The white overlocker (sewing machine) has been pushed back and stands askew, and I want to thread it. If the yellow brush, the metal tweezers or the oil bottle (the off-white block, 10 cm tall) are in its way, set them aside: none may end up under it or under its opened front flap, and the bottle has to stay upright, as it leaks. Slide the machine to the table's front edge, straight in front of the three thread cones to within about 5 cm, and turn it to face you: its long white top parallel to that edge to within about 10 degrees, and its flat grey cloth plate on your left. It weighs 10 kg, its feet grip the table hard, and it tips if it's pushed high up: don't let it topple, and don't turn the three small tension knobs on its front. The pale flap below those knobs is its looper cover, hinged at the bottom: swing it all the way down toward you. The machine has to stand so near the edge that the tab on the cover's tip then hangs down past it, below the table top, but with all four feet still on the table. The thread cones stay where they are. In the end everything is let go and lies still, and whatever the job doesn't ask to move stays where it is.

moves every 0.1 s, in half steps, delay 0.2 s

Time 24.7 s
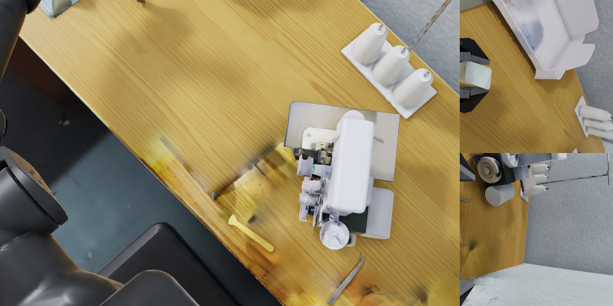C578 R557722222561528574577498437107e465677124 L454744392577564502503500400029e398697308

L500506503
L498510501
L500510503
L500510503
L500506503500498500527
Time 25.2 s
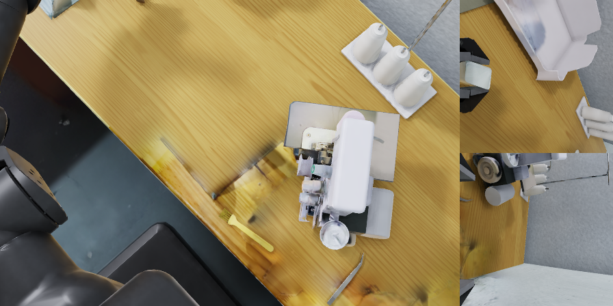C578 R557722222561528574577498437107e465677124 L454745393576564502503500400029e399697308

L500502500500498500527
L500500500500498500523
L498502501500498500507
hold
hold
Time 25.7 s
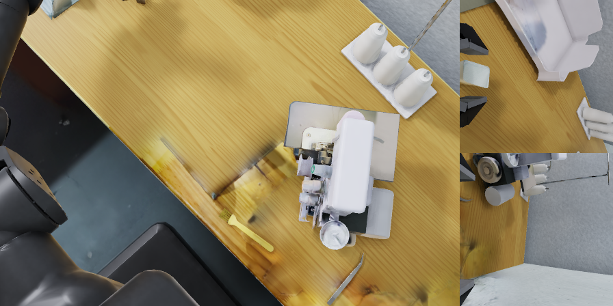C578 R557722222561528574577498437107e465677124 L454746393576564503503501400054e399697308

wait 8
L489496499
L476494500
L470492499
L470492499
L472492498
